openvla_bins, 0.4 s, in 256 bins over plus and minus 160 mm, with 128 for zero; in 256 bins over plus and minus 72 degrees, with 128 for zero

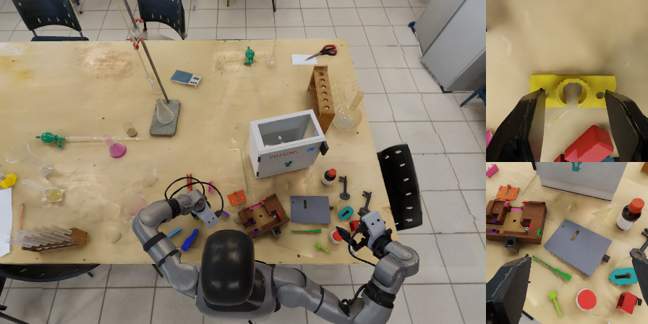R 325 182 770, -41 -33 85, 86 -45 24, 80. L -162 209 1023, 2 46 89, -74 60 -30, 45. Camera 1024, -1 -44 -90

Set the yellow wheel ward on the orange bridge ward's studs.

128 128 128 128 128 128 255 128 129 128 128 128 128 143
